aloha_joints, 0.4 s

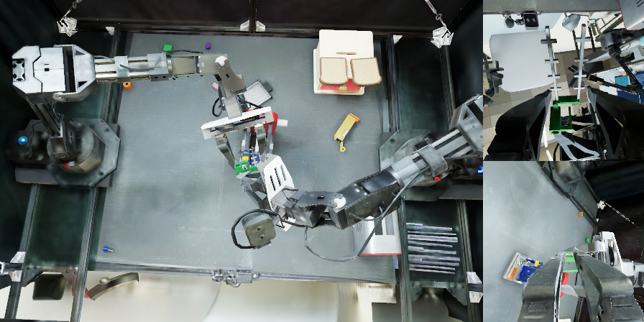R joints 31 2 -1 -49 61 7, -123 8 313, 32 74 -60, 63 31 72, 10. L joints 14 14 -1 -59 76 -73, -79 -4 264, -80 -31 -52, 27 -95 16, 44. Camera -277 1 1035, 26 2 -97, 4 -100 -1
[0.244, 0.242, -0.021, -1.038, 1.328, -1.282, 0.72, 0.533, 0.035, -0.012, -0.852, 1.060, 0.117, 0.16]

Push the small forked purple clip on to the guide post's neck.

[0.310, 0.227, -0.065, -1.015, 1.400, -1.304, 0.73, 0.533, 0.035, -0.012, -0.852, 1.060, 0.117, 0.00]
